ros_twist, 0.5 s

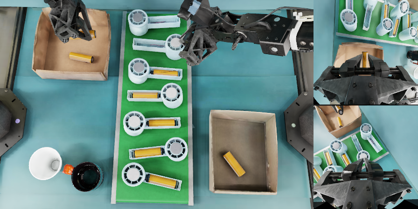R 218 -78 112, 31 55 -78, 87 -49 0, 0. L 239 186 107, -17 -43 -89, -96 -11 24, 20. Camera -156 -17 781, 27 1 -96, 2 -100 -1

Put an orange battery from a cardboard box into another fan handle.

right_twist: {linear: {x: 0.002, y: 0.002, z: -0.040}, angular: {x: 0.02, y: -0.01, z: -0.01}}
right_gripper: {position: 0.000}
left_twist: {linear: {x: -0.022, y: -0.233, z: 0.033}, angular: {x: -0.09, y: -0.29, z: -0.30}}
left_gripper: {position: 0.000}
